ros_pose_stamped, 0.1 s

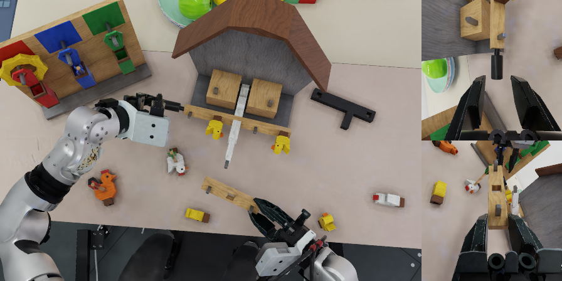R 198 -123 118, 61 75 -26, 65 -29 70, 22. L 370 67 98, 45 -50 -74, -81 13 -57, 31. Camera 141 -49 820, 24 2 -97, 7 -100 0
right_pose: {position: {x: 0.1980, y: -0.1234, z: 0.1180}, orientation: {x: -0.525, y: -0.596, z: -0.608, w: 0.020}}
right_gripper: {position: 0.0217}
left_pose: {position: {x: 0.3696, y: 0.0673, z: 0.0977}, orientation: {x: -0.553, y: 0.752, z: -0.357, w: 0.033}}
left_gripper: {position: 0.0310}

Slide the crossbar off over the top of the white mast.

right_pose: {position: {x: 0.1872, y: -0.1317, z: 0.1080}, orientation: {x: -0.590, y: -0.534, z: -0.604, w: 0.044}}
right_gripper: {position: 0.0000}
left_pose: {position: {x: 0.3697, y: 0.0673, z: 0.0977}, orientation: {x: -0.553, y: 0.752, z: -0.357, w: 0.034}}
left_gripper: {position: 0.0321}
